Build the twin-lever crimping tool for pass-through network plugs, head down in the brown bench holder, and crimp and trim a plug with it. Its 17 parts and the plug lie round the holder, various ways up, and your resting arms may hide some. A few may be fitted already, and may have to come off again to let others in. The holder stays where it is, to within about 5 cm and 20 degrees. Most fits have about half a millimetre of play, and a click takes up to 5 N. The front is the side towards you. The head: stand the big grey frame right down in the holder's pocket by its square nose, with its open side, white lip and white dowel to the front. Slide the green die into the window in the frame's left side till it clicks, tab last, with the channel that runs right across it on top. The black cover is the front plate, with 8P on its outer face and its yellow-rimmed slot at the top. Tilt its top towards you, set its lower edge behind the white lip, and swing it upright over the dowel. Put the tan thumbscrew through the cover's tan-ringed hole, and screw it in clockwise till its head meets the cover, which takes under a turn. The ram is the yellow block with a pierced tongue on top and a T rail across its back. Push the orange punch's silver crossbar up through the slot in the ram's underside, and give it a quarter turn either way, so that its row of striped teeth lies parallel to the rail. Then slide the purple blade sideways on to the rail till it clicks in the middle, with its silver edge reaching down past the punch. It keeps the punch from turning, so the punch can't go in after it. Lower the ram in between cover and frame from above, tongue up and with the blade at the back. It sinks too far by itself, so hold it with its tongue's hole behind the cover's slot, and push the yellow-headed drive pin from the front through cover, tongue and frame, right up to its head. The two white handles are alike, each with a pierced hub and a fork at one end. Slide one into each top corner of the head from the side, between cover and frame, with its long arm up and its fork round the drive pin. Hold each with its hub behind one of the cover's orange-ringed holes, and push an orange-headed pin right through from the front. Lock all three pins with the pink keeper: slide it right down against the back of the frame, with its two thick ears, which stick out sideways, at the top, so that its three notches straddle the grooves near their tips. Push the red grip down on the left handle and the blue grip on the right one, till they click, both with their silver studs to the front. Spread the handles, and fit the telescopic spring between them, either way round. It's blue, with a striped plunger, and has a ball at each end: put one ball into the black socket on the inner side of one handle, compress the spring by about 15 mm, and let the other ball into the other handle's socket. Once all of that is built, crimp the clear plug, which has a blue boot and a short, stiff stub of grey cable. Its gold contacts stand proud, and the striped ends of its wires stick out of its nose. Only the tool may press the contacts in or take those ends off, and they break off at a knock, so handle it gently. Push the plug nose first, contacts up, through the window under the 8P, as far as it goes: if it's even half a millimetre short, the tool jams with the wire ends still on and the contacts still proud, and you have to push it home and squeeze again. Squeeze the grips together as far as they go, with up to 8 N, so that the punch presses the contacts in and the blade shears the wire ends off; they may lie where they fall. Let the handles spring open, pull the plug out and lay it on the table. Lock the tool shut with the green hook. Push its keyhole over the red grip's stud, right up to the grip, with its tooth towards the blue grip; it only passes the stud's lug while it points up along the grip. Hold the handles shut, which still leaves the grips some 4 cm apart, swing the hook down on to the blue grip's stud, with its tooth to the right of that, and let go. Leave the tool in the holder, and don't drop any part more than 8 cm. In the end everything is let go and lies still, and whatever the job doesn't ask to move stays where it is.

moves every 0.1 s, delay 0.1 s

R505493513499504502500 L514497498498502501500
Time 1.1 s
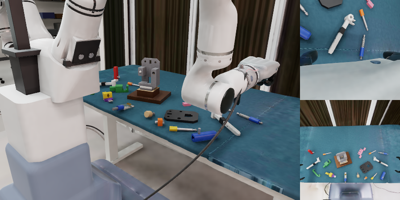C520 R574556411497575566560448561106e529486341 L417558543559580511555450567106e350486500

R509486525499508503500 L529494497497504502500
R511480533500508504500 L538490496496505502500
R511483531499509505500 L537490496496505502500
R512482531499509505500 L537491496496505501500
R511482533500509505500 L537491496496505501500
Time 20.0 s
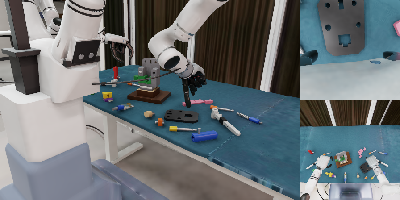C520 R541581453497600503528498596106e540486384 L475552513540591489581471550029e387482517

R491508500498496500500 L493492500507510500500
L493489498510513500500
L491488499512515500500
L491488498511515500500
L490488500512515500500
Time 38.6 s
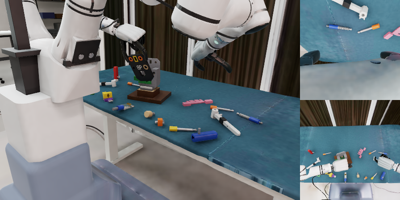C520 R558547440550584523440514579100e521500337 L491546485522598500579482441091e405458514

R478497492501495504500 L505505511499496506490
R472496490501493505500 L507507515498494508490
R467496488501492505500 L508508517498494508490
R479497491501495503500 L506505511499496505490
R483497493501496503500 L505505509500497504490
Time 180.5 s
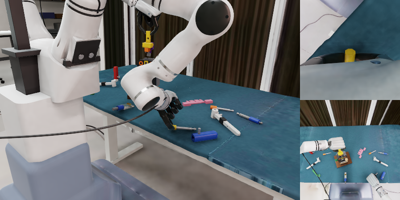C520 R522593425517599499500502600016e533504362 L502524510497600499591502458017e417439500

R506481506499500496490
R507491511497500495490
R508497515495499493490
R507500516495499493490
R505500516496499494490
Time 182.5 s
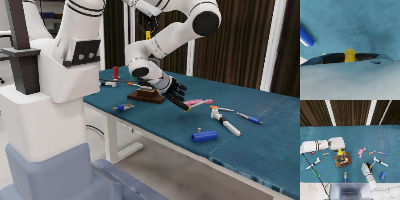C520 R538586446557577471501535594016e534504389 L502524510497600499591502458017e417439500

R508494508495500495490
R507493508495499494490
R507492507495499494490
R505492506495499495490
R504492505495499495490
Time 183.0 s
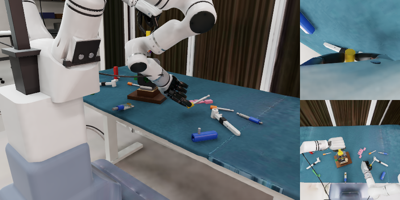C520 R541583448565568465503544590016e533502396 L502524510497600499591502458017e417439500

R502492505494499495490
R501491504494499494490
R499490504494499495490
R498490504494499495490
R497489506494498496490
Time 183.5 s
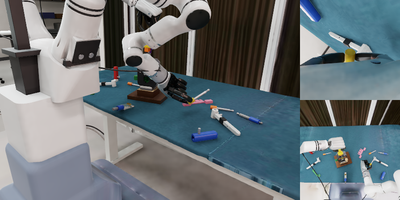C520 R542580450571557459506554584016e531500403 L502524510497600499591502458017e417439500

R496490507494498496490
R496490507495499497490e495499510
R496492507496499497490e495499508
R496492508496499498490
R496491509495498498490
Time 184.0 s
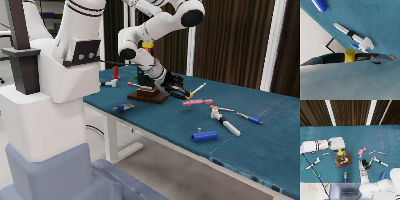C520 R540576452575548455507562578016e528499409 L502524510497600499591502458017e417439500

R496491510495498498490
R497491510495498498490
R497492510496498499490
R497493509496498499490
R497491509496498499490
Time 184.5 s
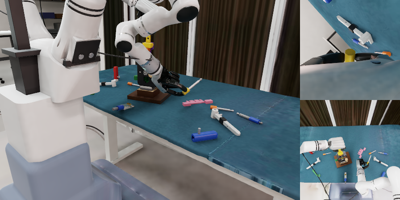C520 R537572456578542454506569572016e526496414 L502524510497600499591502458017e417439500

R495491510496498499490
R496491510495497499490
R496491508495497500490
R496490506495496501490
R496490505494496500490
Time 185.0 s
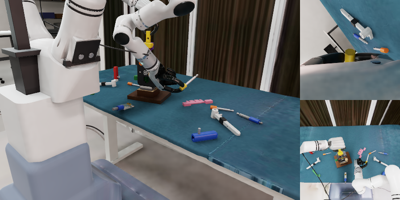C520 R535569460581537454502575566016e524491418 L502524510497600499591502458017e417439500

R495491503494495501490
R495491503494495502490
R496491501495495502490
R495492501496495502490e504493497
R494492500495495502490e504494497
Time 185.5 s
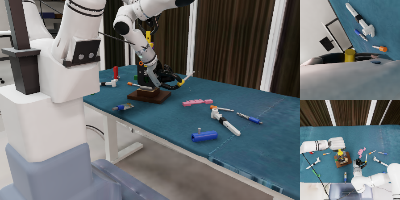C520 R533565460584534458495582557016e525486419 L502524510497600499591502458017e417439500

R493493500495495502490
R492493501496495503490
R490493503497495503490
R491494504497496502490
R491495504497496502490
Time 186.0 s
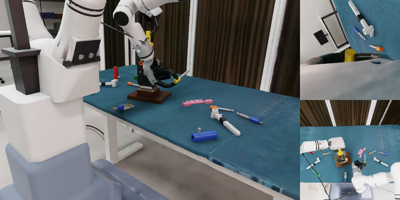C520 R529562460586535462486586549016e526482419 L502524510497600499591502458017e417439500

R489494506497495502490
R486493508497495502490
R483494509497495503490
R484494509497495503490
R484494510498495503490
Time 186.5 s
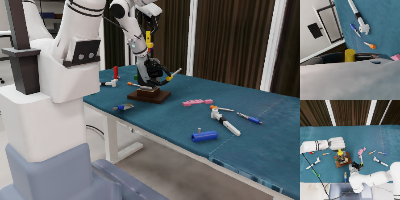C520 R522560463587537468478588541016e524479421 L502524510497600499591502458017e417439500

R483494510498495503490
R481494511497494503490
R479494513497494503490
R478495513498494503490
R477496512498494503490
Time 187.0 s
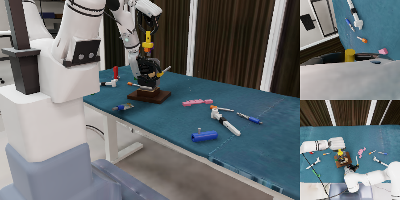C520 R513558468588540475470589534016e521477425 L502524510497600499591502458017e417439500

R476495513497494504490
R473495515497494504490
R473495514498494504490
R475496513498494503490
R485497509499497502490
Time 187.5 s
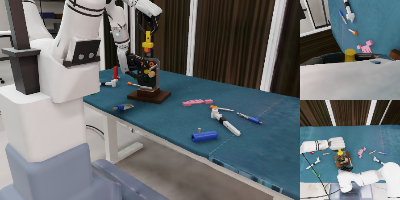C520 R500556475588544482461588526016e515476430 L502524510497600499591502458017e417439500

R487497507499498502490
R487497507499497501490
R487497508499497501490
R489497506499497501490
R492497505
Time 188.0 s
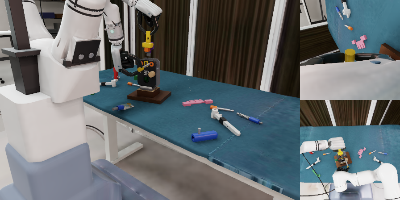C520 R494555478587546485457588522016e511475432 L502524510497600499591502458017e417439500

R492498505499498501490
R493498505
R493498504500499501490
R493498504500498501490
R495499503
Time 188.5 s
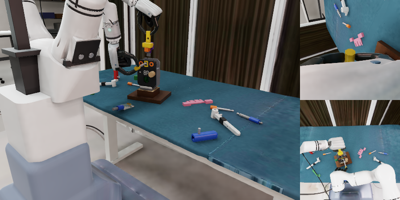C520 R491554480587547487455587519016e509475433 L502524510497600499591502458017e417439500

R497499502
hold
hold
hold
L500506500499500498490
L500512501498501496490
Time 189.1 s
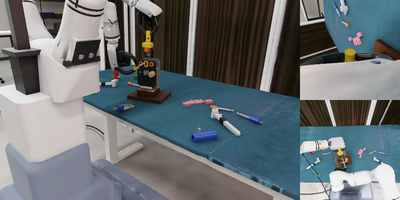C520 R490554481587548487455587519016e508475434 L502524510498600499590501457017e417439501

L499516500497500498490
L500514499
L501507499
L501507501
L501507502
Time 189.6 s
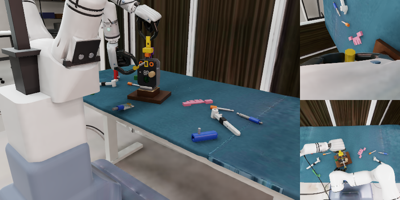C520 R490554481587548488455587519016e508475434 L502529510500600497590498457017e417443504

L501507501
L501506501
L501507500
L500508500
L501506500
